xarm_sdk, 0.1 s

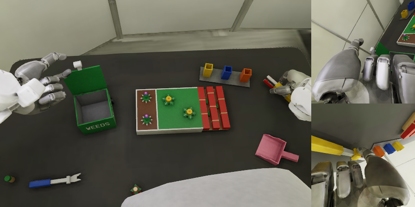R 591 -384 29, 24 18 -95, -59 81 0, 20, tips -47 -77 195, -45 -106 197, -28 -73 100, -8 -77 94, 10 -85 84. L 531 281 285, 68 -72 -14, -9 10 -99, 43, tips -52 67 196, -52 120 195, -28 77 99, -7 79 94, 11 86 83. Camera 174 71 766, 45 -2 -89, -4 -100 0
right.set_servo_cartesian([591.3, -383.6, 29.5, 179.9, 17.5, -143.8])
right.set_gripper_position(178)
right.move_thumb(-46.8, -77.2, 195.2)
right.move_index(-45.5, -105.6, 196.5)
right.move_middle(-28.3, -73.3, 99.7)
right.move_ring(-8.3, -77.2, 94.0)
right.move_little(10.2, -84.6, 83.9)
left.set_servo_cartesian([531.0, 281.0, 284.8, -97.9, -0.1, -137.0])
left.set_gripper_position(389)
left.move_thumb(-52.3, 67.4, 196.0)
left.move_index(-51.7, 120.4, 194.8)
left.move_middle(-28.2, 76.7, 99.2)
left.move_ring(-7.5, 79.2, 93.9)
left.move_little(11.1, 85.5, 83.4)

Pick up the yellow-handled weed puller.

right.set_servo_cartesian([592.2, -384.4, 63.3, 180.1, 17.5, -143.8])
right.set_gripper_position(0)
right.move_thumb(-46.9, -77.0, 195.3)
right.move_index(-45.3, -105.2, 196.4)
left.set_servo_cartesian([530.9, 281.1, 284.7, -97.9, -0.2, -137.0])
left.set_gripper_position(382)
left.move_thumb(-52.7, 66.5, 196.2)
left.move_index(-51.8, 120.6, 194.9)
